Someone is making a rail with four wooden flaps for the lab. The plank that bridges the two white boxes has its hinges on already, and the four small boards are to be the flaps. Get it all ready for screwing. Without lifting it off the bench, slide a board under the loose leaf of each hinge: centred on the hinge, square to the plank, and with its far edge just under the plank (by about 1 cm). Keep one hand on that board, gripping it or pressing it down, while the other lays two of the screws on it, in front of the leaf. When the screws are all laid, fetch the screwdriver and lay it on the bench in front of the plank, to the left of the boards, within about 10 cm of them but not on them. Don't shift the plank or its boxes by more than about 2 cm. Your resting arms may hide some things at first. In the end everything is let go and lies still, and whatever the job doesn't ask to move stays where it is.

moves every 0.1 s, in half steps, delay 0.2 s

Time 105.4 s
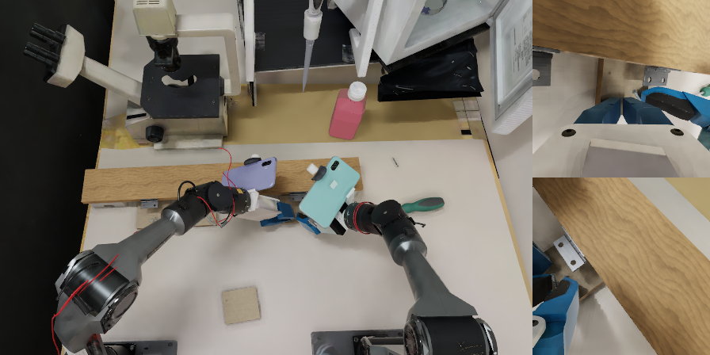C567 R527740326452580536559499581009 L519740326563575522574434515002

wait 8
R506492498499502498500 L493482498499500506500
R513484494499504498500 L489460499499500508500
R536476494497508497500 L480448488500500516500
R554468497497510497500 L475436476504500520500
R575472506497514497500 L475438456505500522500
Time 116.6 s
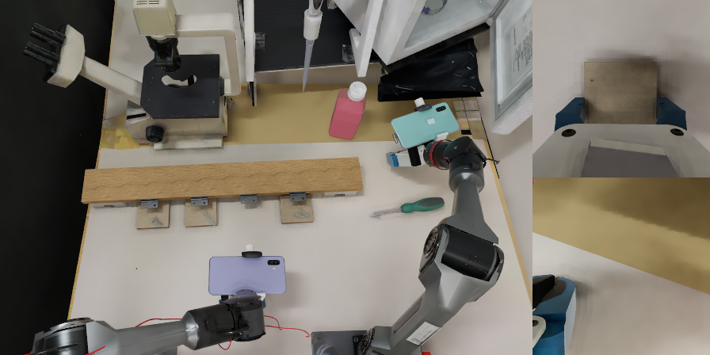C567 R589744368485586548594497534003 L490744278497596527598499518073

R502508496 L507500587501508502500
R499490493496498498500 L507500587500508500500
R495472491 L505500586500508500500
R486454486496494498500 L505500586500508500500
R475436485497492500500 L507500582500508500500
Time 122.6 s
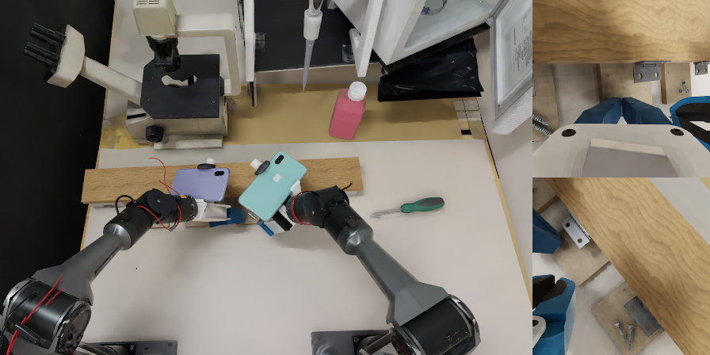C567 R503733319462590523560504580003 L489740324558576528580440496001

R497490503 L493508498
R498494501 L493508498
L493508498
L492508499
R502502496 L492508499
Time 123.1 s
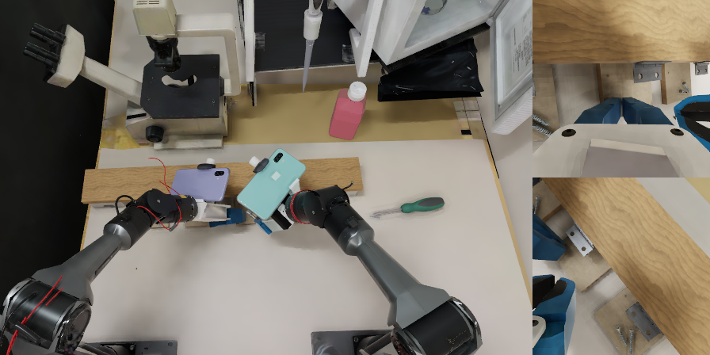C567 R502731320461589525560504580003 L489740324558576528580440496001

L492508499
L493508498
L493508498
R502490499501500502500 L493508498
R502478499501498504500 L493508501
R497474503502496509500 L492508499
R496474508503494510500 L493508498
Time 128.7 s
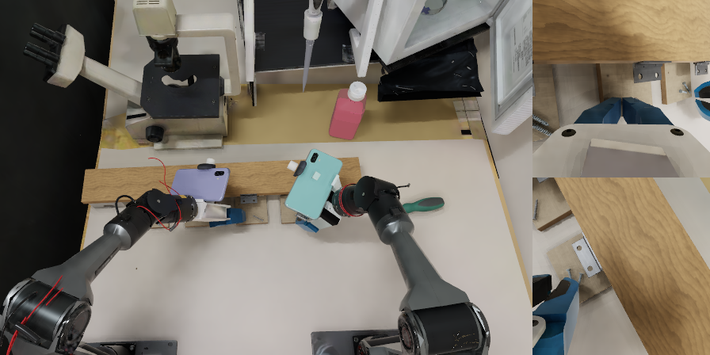C567 R530737322464591518544500590010 L489740324558576528580440496001

R590494499500486482500 L493508498
R590496499500486482500 L493508498
R588498498499488480500 L492508499
R590500496499488480500 L493508498
R591502495498488481500 L493508498
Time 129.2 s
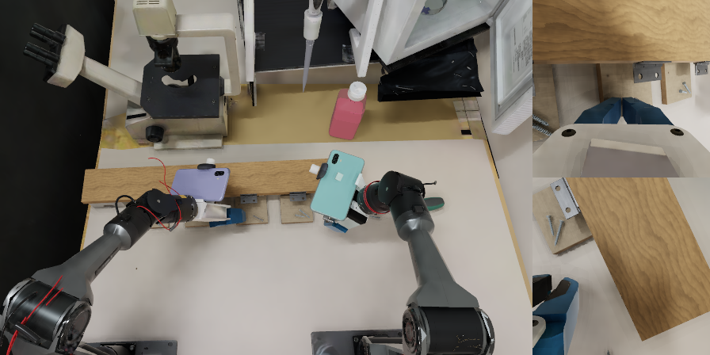C567 R548737322472595516538495593010 L489740324558576528580440496001

R593502497498488481506 L492508499
R591502495495488481506 L493508498
R589502495495488481500 L493508498
R583500494495488481500 L493508498
R559500496497490487500 L492508499
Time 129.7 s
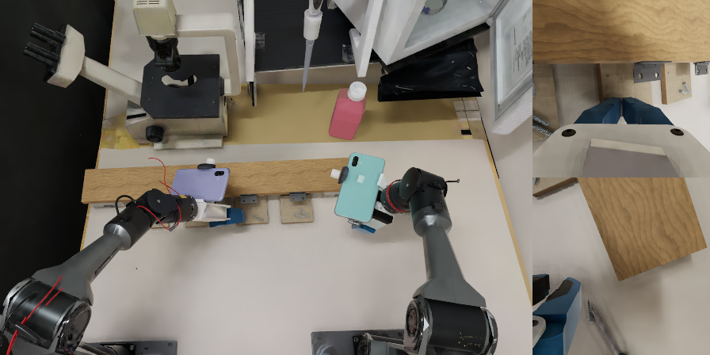C567 R565738322482598513531493595015 L489740324558576528580440496001

R550498495497490487500 L492508499
R547498495496490485500 L493508498
R539498497496492488500 L493508498
R539498497494492487500 L492508499
R537498498494492487500 L492508499
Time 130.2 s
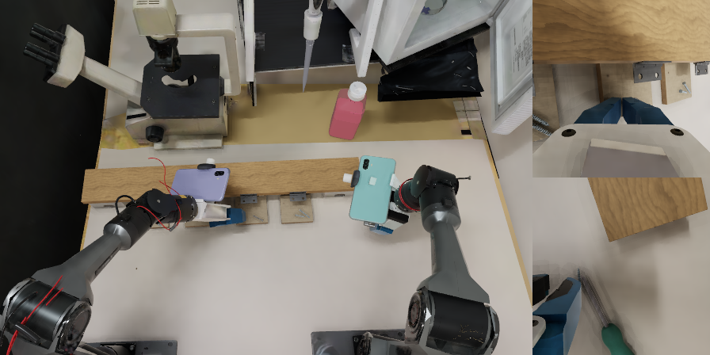C567 R575739321490599510525492597015 L489740324558576528580440496001

R532496498497492487500 L493508498
R529496497497492487500 L493508498
R527496498496492488500 L493508498
R527496498496494488500 L493508498
R522496498497494490500 L493508498
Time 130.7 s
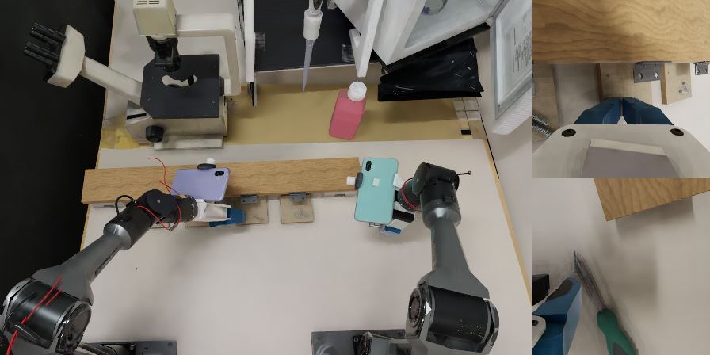C567 R580739321495600508521493598015 L489740324558576528580440496001

R519496498498494491500 L493508498
R519496498498494491500 L493508498
R514496499498496494500 L492508499
R512496498498496494500 L493508498
R508496501 L493508498
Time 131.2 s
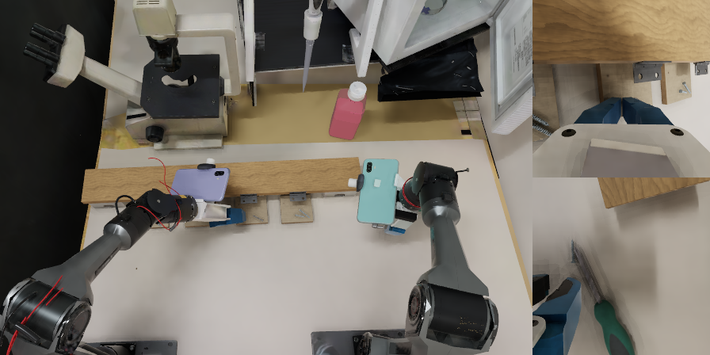C567 R582739321499600507518494598015 L489740324558576528580440496001

R508494501 L492508499
R508494501 L492508499
R507494499 L492508499
R504496499 L493508498
L493508498
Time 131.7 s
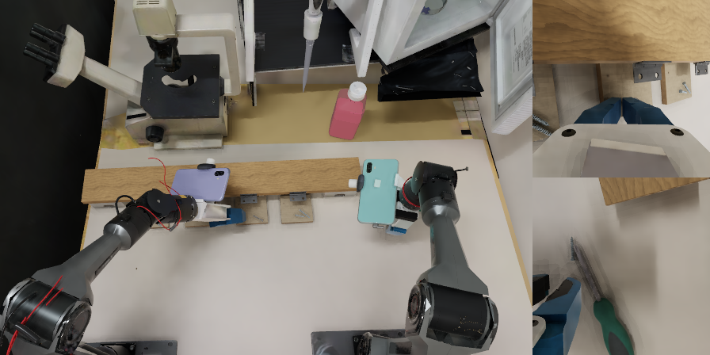C567 R583739321500600506517494598015 L489740324558576528580440496001

L493508498
L492508499
L492508499
R498510501500502500500 L493508498
R498522501 L493508498
R497532503500504500500 L492508499
R497540503500506500500 L493508498
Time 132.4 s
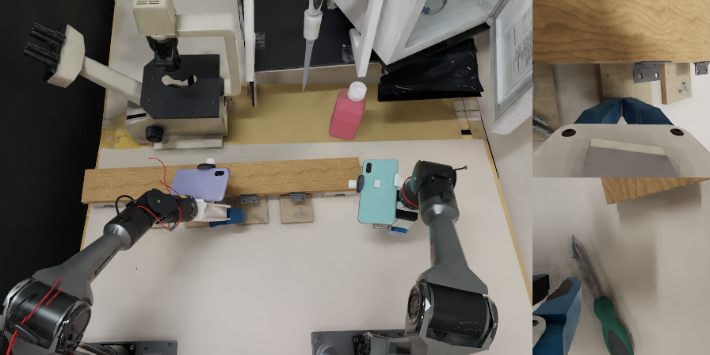C567 R583740320501600505517495598015 L489740324558576528580440496001

R500528503 L493508498
R500516503 L492508499
R502508509 L492508499
R503506516 L493508498
R505504522 L493508498
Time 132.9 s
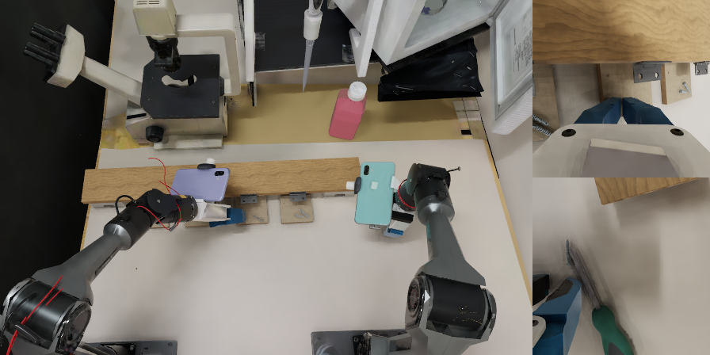C567 R583744320501600504519496598015 L489740324558576528580440496001

R504500527 L493508498
R504500520 L493508498
R503502513 L492508499
R488502507 L492508499
R476502509 L493508498
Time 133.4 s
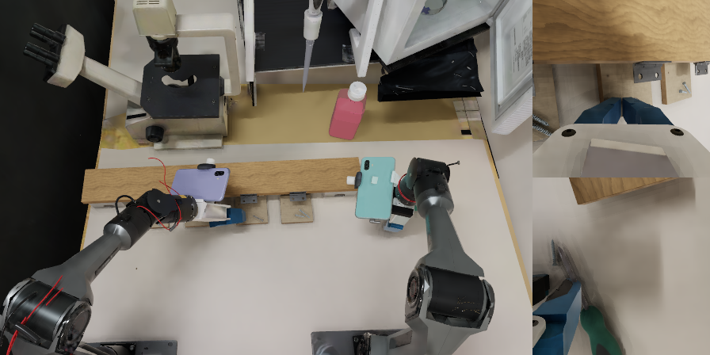C567 R583744324501600505519495598015 L489740324558576528580440496001

R466500509 L493508498
R463500512 L493508498
R463500512 L493508498
R463500512 L493508498
R477502506 L492508499
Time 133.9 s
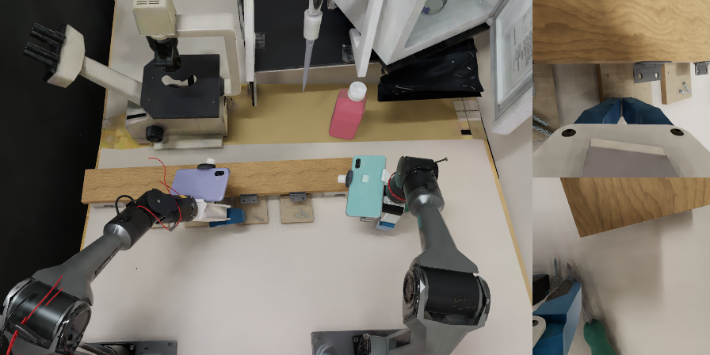C567 R577745325501600505518495598015 L489740324558576528580440496001

R488502504 L492508499
R497506503 L493508498
R500510500 L493508498
R500514500 L493508498
R500518497 L493508498
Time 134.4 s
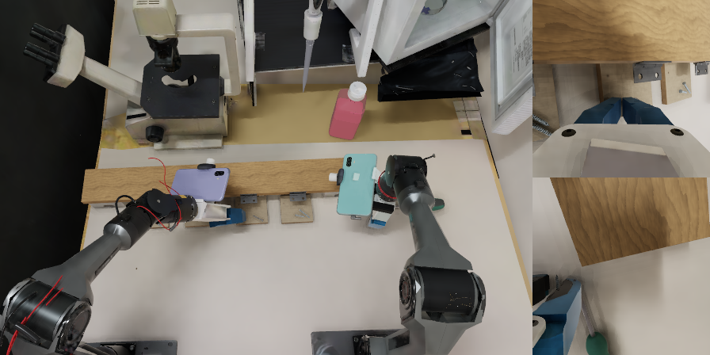C567 R574745326501600505518495598015 L489740324558576528580440496001

R500516497 L493508498
R502516496 L493508498
R500516497501502502495 L492508499
R500516497501502502495 L492508499
R502516499501500502495 L493508498
R501516502501500502495 L493508498
R500514503501502502495 L493508498
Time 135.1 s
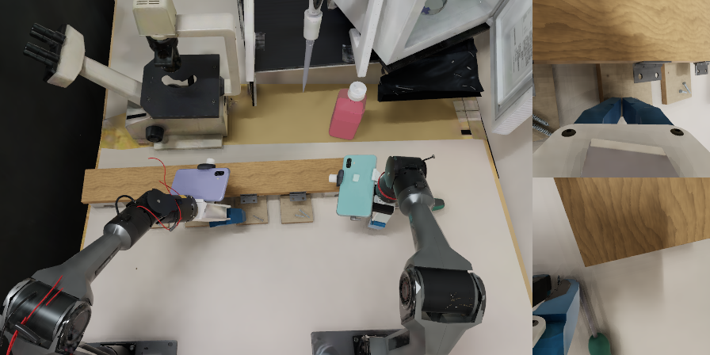C567 R574745325501600504519496598010 L489740324558576528580440496001

R501514504503502500495 L493508498
R502512506503500500496 L493508498
R502512506 L492508499
R501514504 L492508499
R501494507503502500508 L493508498
R502476509 L493508498
R501466507 L492508499
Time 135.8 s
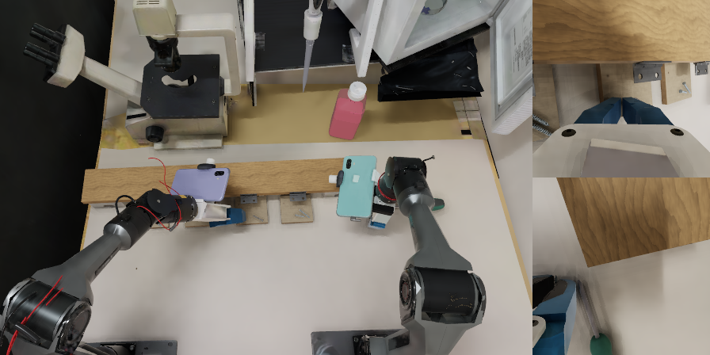C567 R574745325501600504519496598004 L489740324558576528580440496001

R501458504 L493508498
R502466499 L493508498
R500476497 L493508498
R500484497 L493508498
R500488497 L493508498
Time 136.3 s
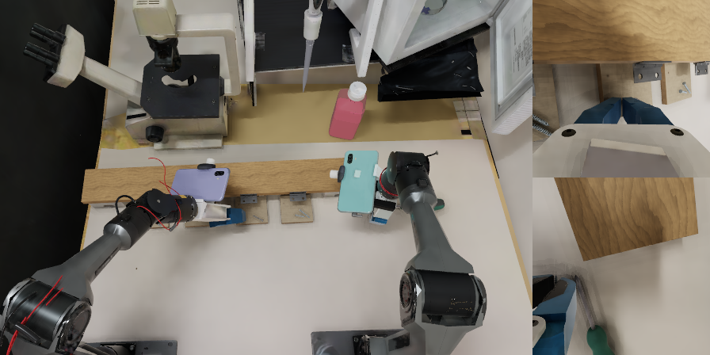C567 R574741327501600505519495598004 L489740324558576528580440496001

R502488499 L492508499
R502488499 L493508498
R502490499 L493508498
R500494500 L493508498
L492508499
L493508498
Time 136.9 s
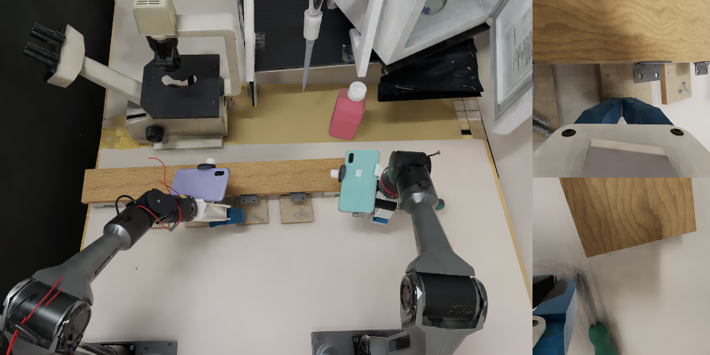C567 R574740326501600506519494598004 L489740324558576528580440496001

L493508498
R500486500501500504500 L492508499
R500474500502502506500 L492508499
R486462499506504511500 L493508498
R470458498509504514500 L493508498
R443472497507504518500 L493508498
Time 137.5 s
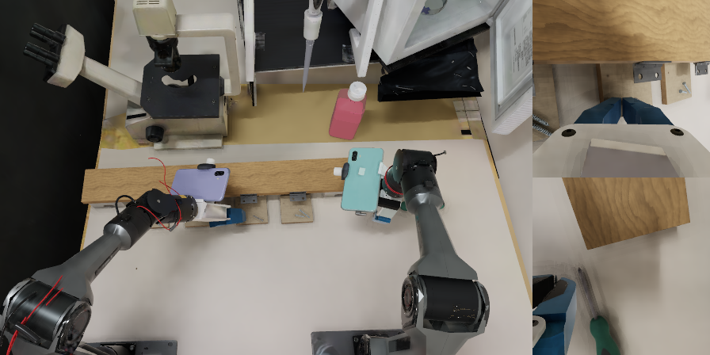C567 R574736326500600507521493598004 L489740324558576528580440496001

R425488497505506519500 L492508499
R411502495504506520500 L493508498
R403508492504508520500 L493508498
R401512493504508520500 L493508498
R402510497506508521500 L492508499
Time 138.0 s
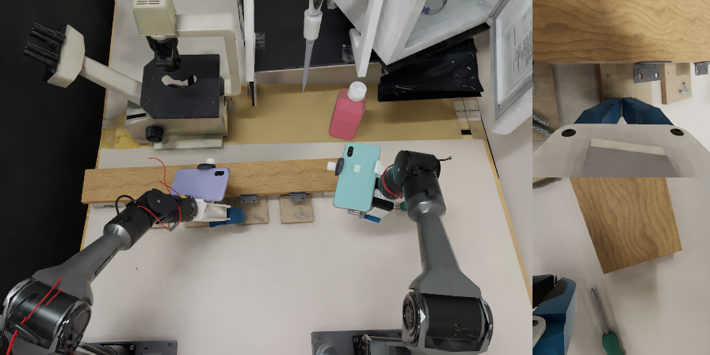C567 R561732325488599511526493596004 L489740324558576528580440496001

R402510500506508521500 L493508498
R403510499506510521500 L493508498
R403510499506510521500 L492508499
R403508499506510521500 L493508498
R403508499506510521500 L493508498
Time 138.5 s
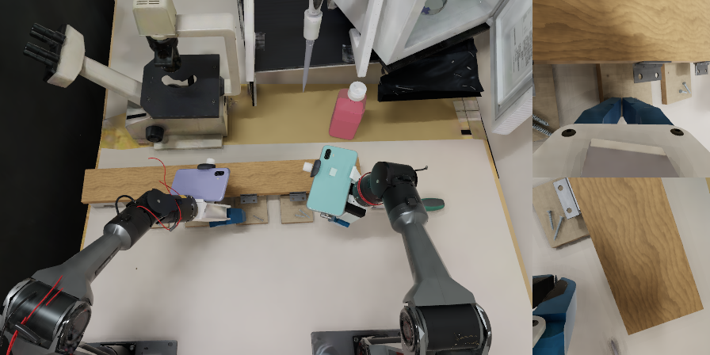C567 R543734324476596515532493595004 L489740324558576528580440496001

R403508499505510519500 L492508499
R403508499504510520500 L493508498
R403506499504510520500 L493508498
R405508497505510522500 L493508498
R404508496505510522500 L493508498
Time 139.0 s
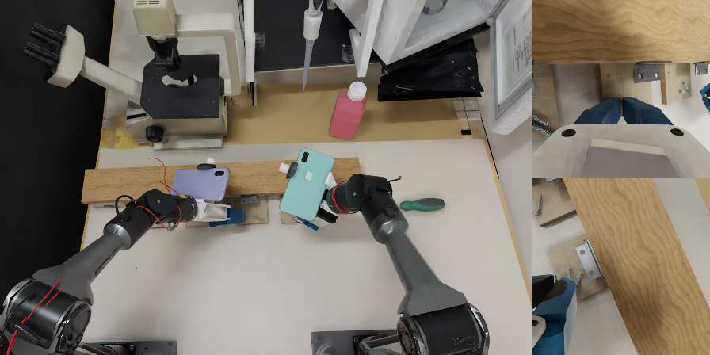C567 R524735323465592520537494593004 L489740324558576528580440496001

R409508496504510520500 L493508498
R416506499502510519500 L493508498
R442508501501508514500 L492508499
R452512498501508514500 L493508498
R456514497499508514500 L493508498
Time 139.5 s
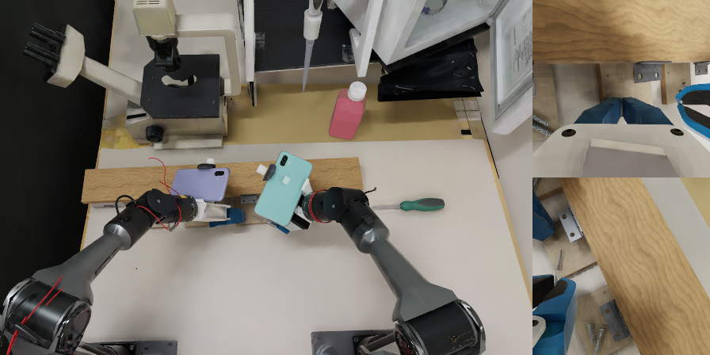C567 R506734323454585525542496591004 L489740324558576528580440496001

R465514498499506511500 L492508499
R469516500500504510500 L492508499
R473520502501502507500 L493508498
R477522501499502506500 L493508498
R483524501 L493508498
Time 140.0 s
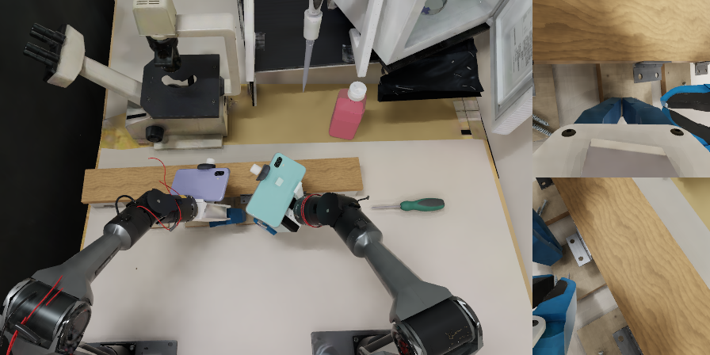C567 R500735323448581528546499589004 L489740324558576528580440496001

R488526502 L493508498
R491528502 L493508498
R493526501 L493508498
R496524498 L493508498
R497524497 L493508498
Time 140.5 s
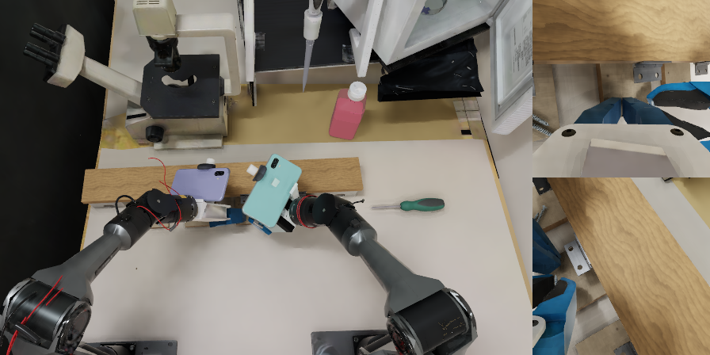C567 R497738323447580528547500589004 L489740324558576528580440496001

R499520498 L492508499
R499518498 L493508498
R500516497 L493508498
R500514497 L493508498
R500514497499502498514 L493508498
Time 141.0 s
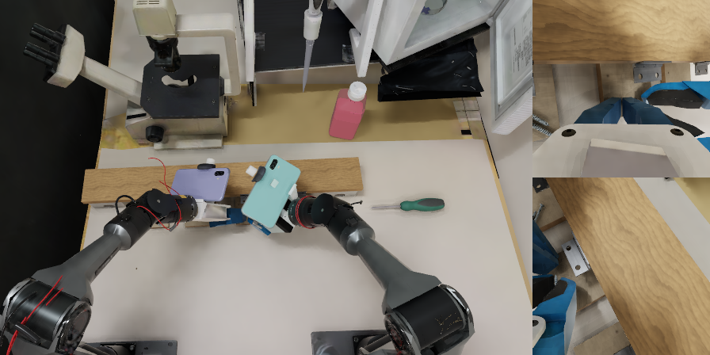C567 R497739323447580528546500589004 L489740324558576528580440496001

R500514497499502498505 L492508499
R500512497 L493508498
R499508498 L493508498
R499504498 L493508498
R499504496 L493508498
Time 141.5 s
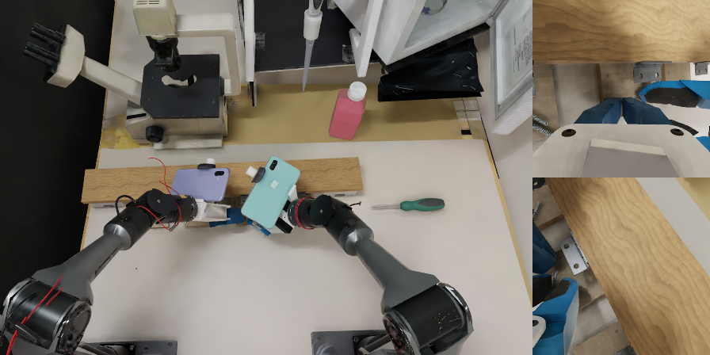C567 R497740324448580528547500588009 L489740324558576528580440496001

L492508499
L493508498
L493508498
L493508498
L493508498
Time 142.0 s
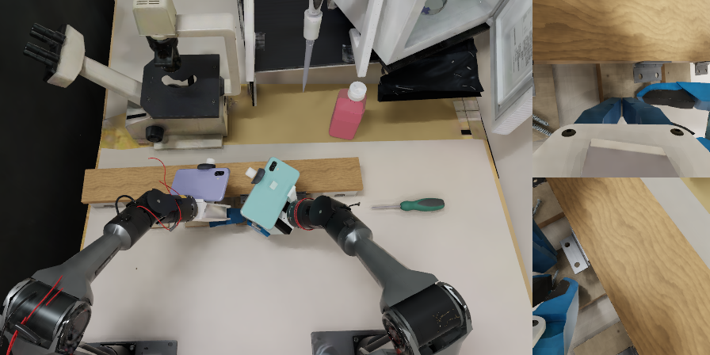C567 R497741323448581528547500588009 L489740324558576528580440496001

L492508499
L493508498
L493508498
L492508499
R507490499500500497500 L492484499
R515482496502498493500 L493462498504500507500
R539474494503496487500 L487440497506498511500
R556468493503494482500 L487418500509496511500
R573474495504494479500 L477408506510494510500
R588482500504494476500 L464410506510494510500
R593488507504494476500 L451418506509494511500
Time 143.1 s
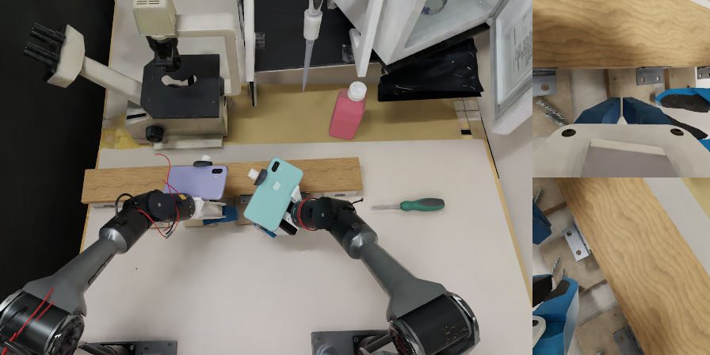C567 R504738321454585527544495590009 L483733326550580533585448497002

R596488507504494476500 L441420510510494512500
R595488505504494476500 L435420515512492511500
R595488505504494476500 L432422514512490511500
R596488507503494475500 L433422513512490511500
R598488506503492475500 L432422512512490511500
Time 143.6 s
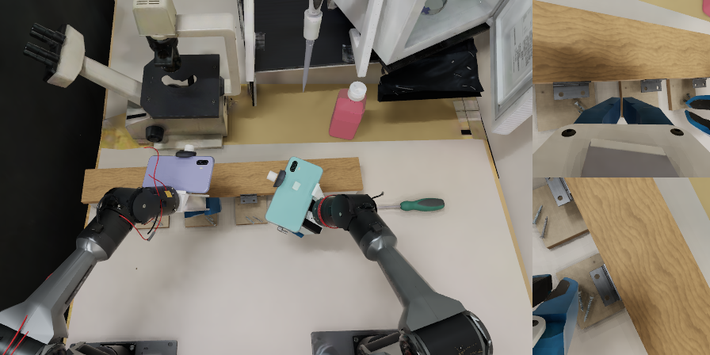C567 R523737322467591527540487591009 L471722327540583539590457498002

R598488506504492473500 L430422513513490513500
R598488506504492473500 L430422513513490513500
R599488507503492475500 L429422511513490513500
R600488506501490473500 L429420511513490513500
R600486506501490473500 L429420511513490513500
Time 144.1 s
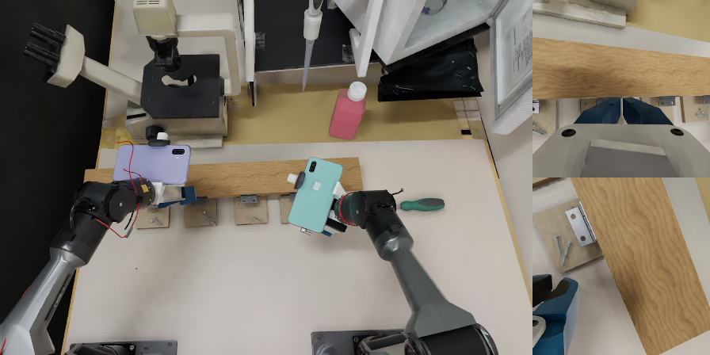C567 R541736323481595527533480592009 L457711331530583547594466502002

R599486504501490473500 L428420510513490513500
R602486505501492473500 L428422510513490513500
R602486505501492473500 L427422508513490513500
R602484505501490473500 L427420508514490511500
R602484505500490472500 L427420508516492513500
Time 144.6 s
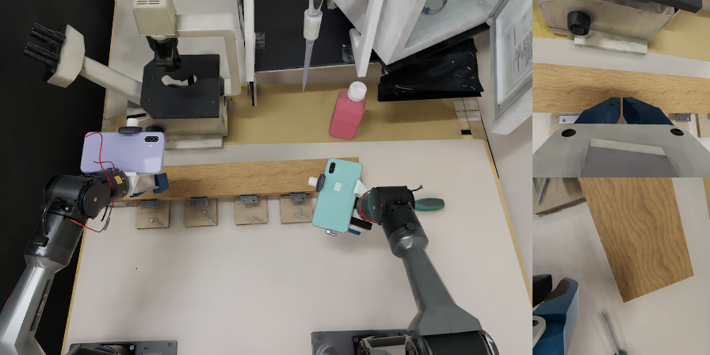C567 R560735323495596526525476594009 L443701334519582554596474506002

R602484505498490473500 L427420508514492514500
R601484503498492473500 L427420505514492514500
R601486503498492473500 L426420504515492516500
R602490502496492473500 L426420504515492516500
R601490503496492473500 L429418504515492516500
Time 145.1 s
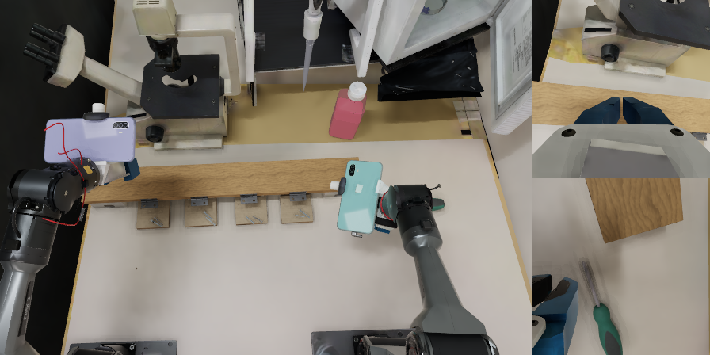C567 R578733324510596526516472595009 L429690338509579560597481511002

R595490505496492473500 L431420504516492513500
R568490507499492480500 L452438498510496510500
R560490508499492480500 L463450496509498508500
R558490507499494480500 L472458494508498506500
R548494505498494481500 L479464494507498505500
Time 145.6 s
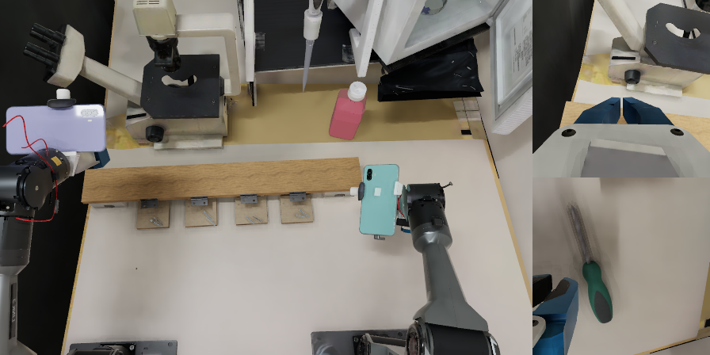C567 R593732324522594525508473596009 L418680340500575566598487515002

R547494503498496481500 L487468493505498503500
R542496501495496481500 L491472492
R536498499496496483500 L492474491
R533498499497496484500 L494476492
R528496500497496484500 L494474492
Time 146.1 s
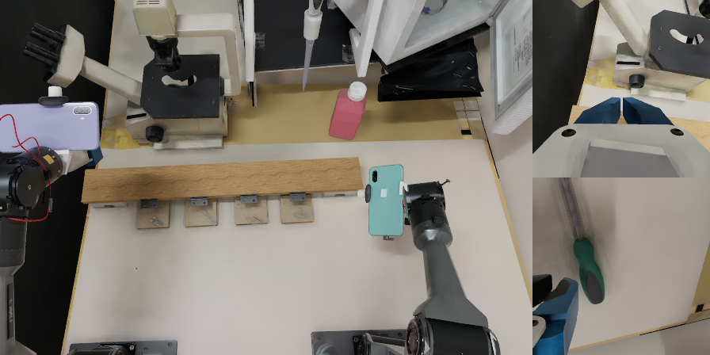C567 R600731325532592524502474597009 L416679341499574567598487515002

R527496501496496485500 L496480493
R524498501497496487500 L498484494
R524498501497496487500 L499490496
R523498499497498487500 L500494497
R518498500497498490500
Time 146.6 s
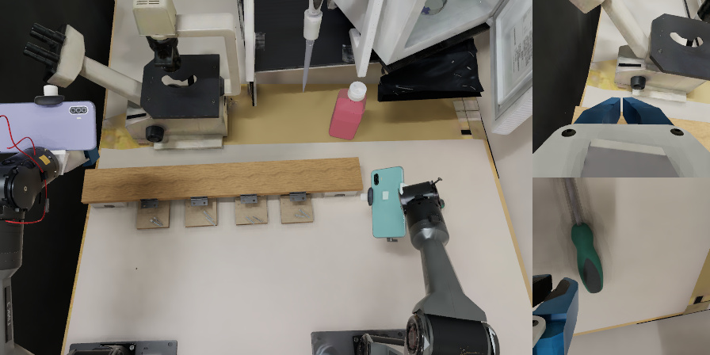C567 R604731325538589523497476597009 L415676340498574568598488516002

R513498500498498494500
R510498500
R507498499
R507498499
R507498499
R507498499
R506498501
hold
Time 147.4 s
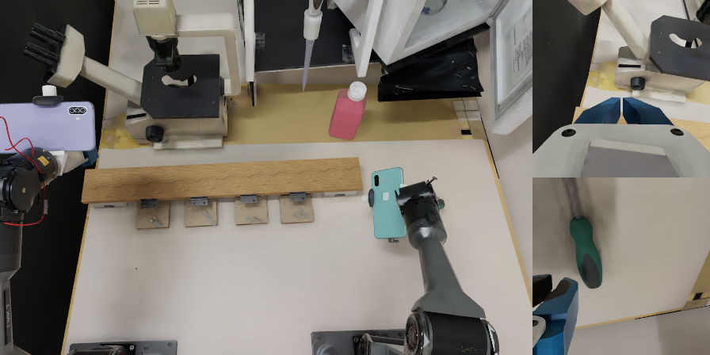C567 R606731325541588523496477597009 L415676340498573568598488516002

hold
hold
hold
R499504508500500500540
R497508515500500500540
R494514533502498499529
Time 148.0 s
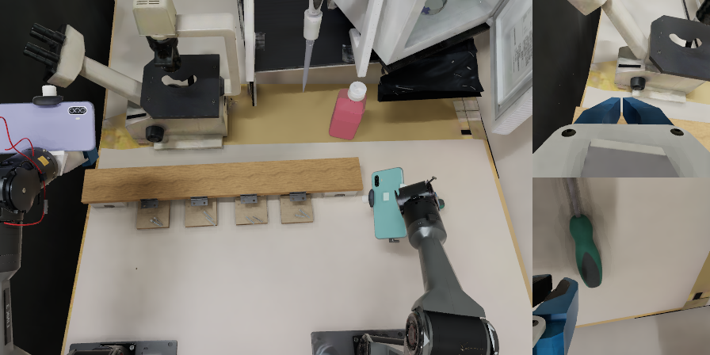C567 R606731325541588523495477597024 L415676340498573568598488516002

R491516546503498500510
R492510540
R494512533
R497514531
R498512523
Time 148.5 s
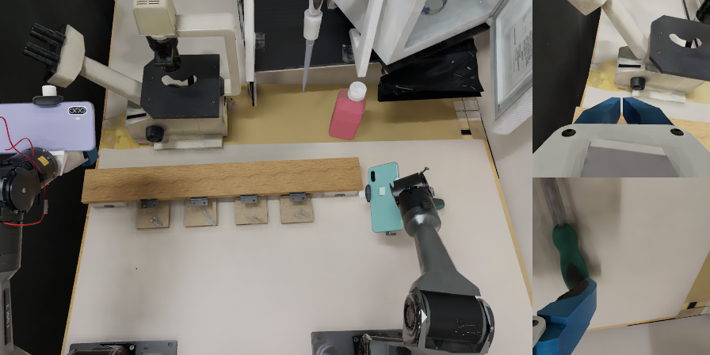C567 R606735330541588522493479597053 L415676340498573568598488516002

R501512520
R503512516
R504512515
R504512512
R508512509
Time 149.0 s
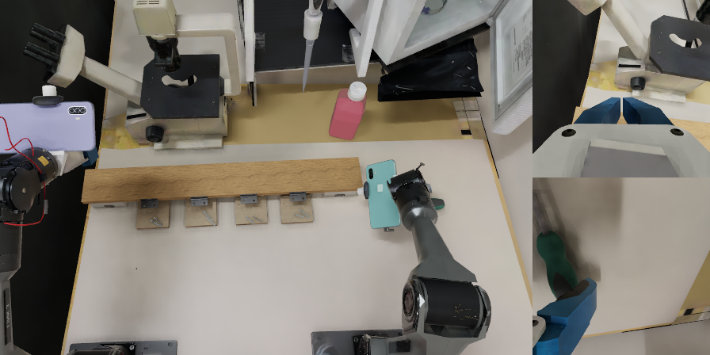C567 R606738333541588522493479597053 L415676340498573568598488516002

R509514508
R507510505
R504508502
R503508500
R503508500
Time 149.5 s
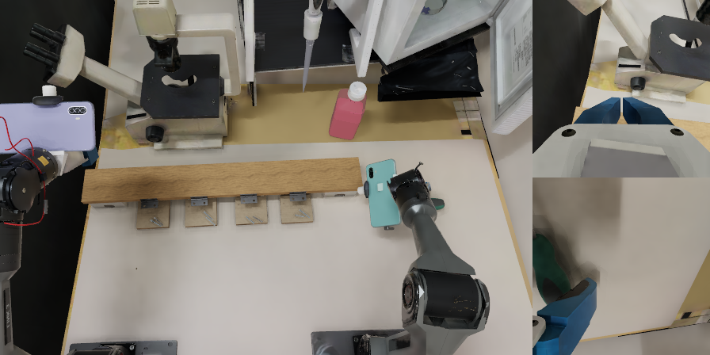C567 R607740335541588523492478597053 L415676340498573568598488516002

R503506497
R502504496
R502504496
R502504496
R502502496
R500502497500502500467
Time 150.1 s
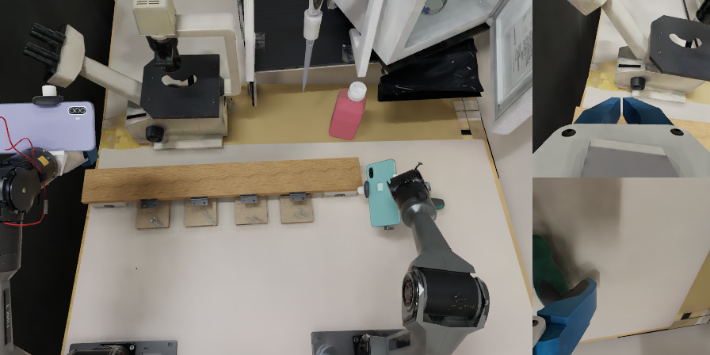C567 R607741335541588523493478597053 L415676340498573568598488516002

R500500500500500500467
R500500500500500500482
R500500500500500500491
R500500500500500500491
R500500500500500500491
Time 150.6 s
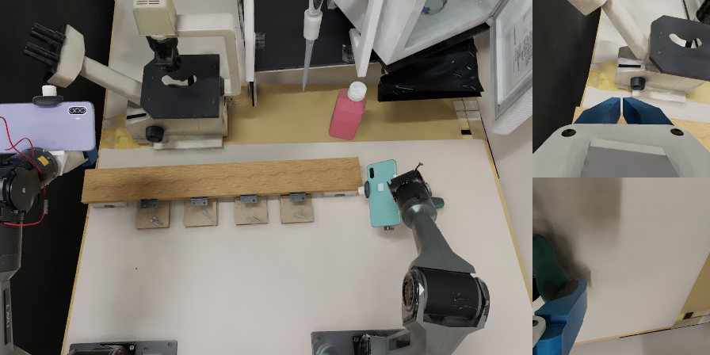C567 R607741335541588523493477597030 L415676340498573568598488516002

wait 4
R499490496
R499482493
R496470473
R492460455
R482462440500498500490
R473468435498496501490
R451478447495490504490
R434486461494484505490
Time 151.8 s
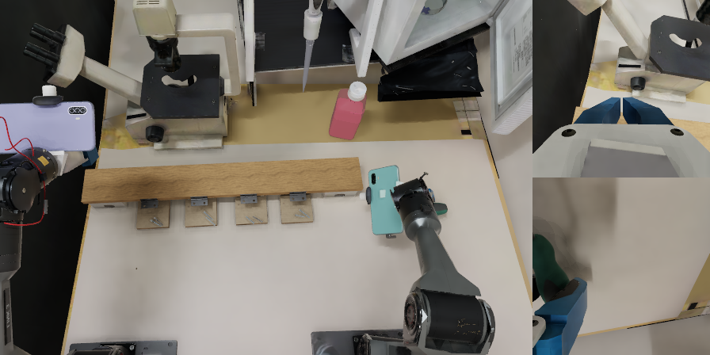C567 R605736327541588524493476597030 L415676340498573568598488516002

R420492475494480505490
R415494479495480507490
R413494478494480508490
R414494477494480508490
R413496476494478508490
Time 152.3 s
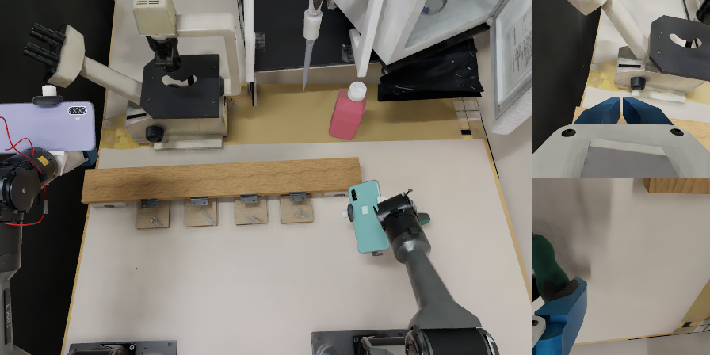C567 R590734321535590526482480596030 L415676340498573568598488516002

R413496476494478508490
R413496476494478508490
R413496476495478507490
R413496476495478507490
R414498474496480508490
